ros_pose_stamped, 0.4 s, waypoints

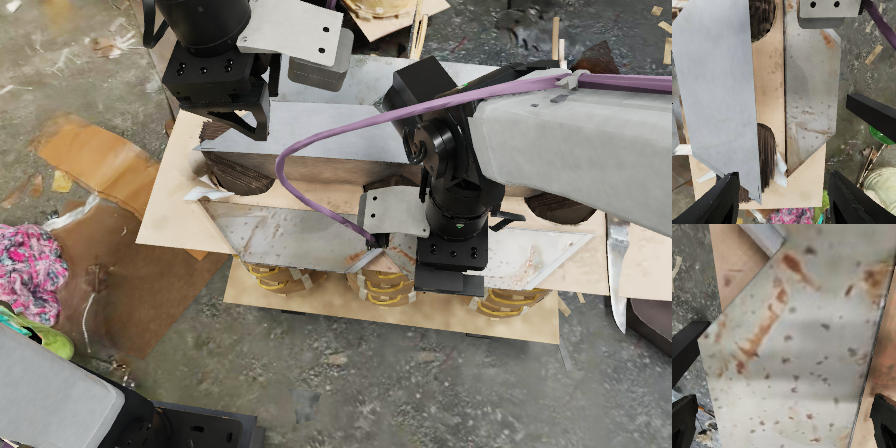R 248 -61 20, -2 -1 -100, 100 2 -2, 89. L 296 126 199, -4 -17 -99, -100 0 4, 45. Camera 48 -4 542, 38 13 -92, 14 -99 -8
right_pose: {position: {x: 0.2481, y: -0.0611, z: 0.0198}, orientation: {x: -0.700, y: -0.714, z: 0.012, w: 0.002}}
right_gripper: {position: 0.0892}
left_pose: {position: {x: 0.2964, y: 0.1260, z: 0.1991}, orientation: {x: 0.707, y: -0.702, z: 0.044, w: 0.073}}
left_gripper: {position: 0.0451}

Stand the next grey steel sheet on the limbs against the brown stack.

right_pose: {position: {x: 0.2500, y: -0.0608, z: 0.0178}, orientation: {x: -0.702, y: -0.712, z: 0.012, w: 0.002}}
right_gripper: {position: 0.0717}
left_pose: {position: {x: 0.2964, y: 0.1260, z: 0.1991}, orientation: {x: 0.704, y: -0.705, z: 0.046, w: 0.071}}
left_gripper: {position: 0.0463}
